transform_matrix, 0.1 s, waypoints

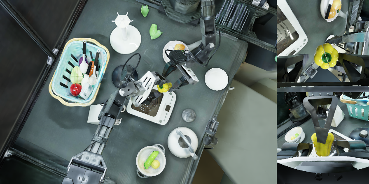R -78 -50 154, 40 79 -46, 77 -57 -31, 47. L -69 -32 155, -52 -55 -66, -19 -68 71, 63. Camera -101 236 1280, 10 -19 -98, -91 -40 -1
right matrix: 0.503 0.765 0.401 -0.078 0.231 -0.567 0.791 -0.050 0.833 -0.306 -0.462 0.154; gripper: 0.047
left matrix: 0.835 -0.186 -0.517 -0.069 -0.490 -0.678 -0.547 -0.032 -0.249 0.711 -0.658 0.155; gripper: 0.063

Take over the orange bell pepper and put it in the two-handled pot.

right matrix: 0.501 0.769 0.398 -0.078 0.233 -0.562 0.793 -0.050 0.834 -0.305 -0.461 0.156; gripper: 0.002
left matrix: 0.832 -0.199 -0.518 -0.069 -0.504 -0.662 -0.555 -0.036 -0.233 0.723 -0.651 0.158; gripper: 0.059
